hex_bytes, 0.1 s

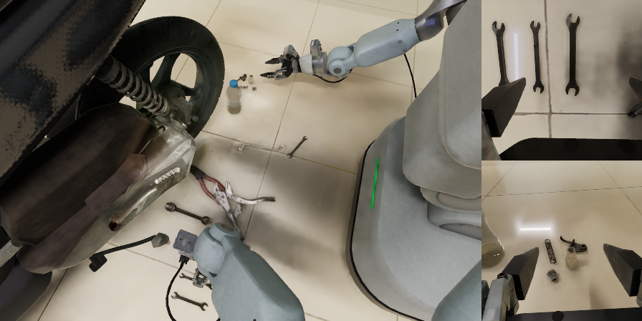R 96 853 854, -87 41 28, 31 0 95, 70. L -103 864 119, -20 98 6, 31 0 95, 101. Camera 956, 0 89 46, 100 0 0

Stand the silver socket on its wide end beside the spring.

done
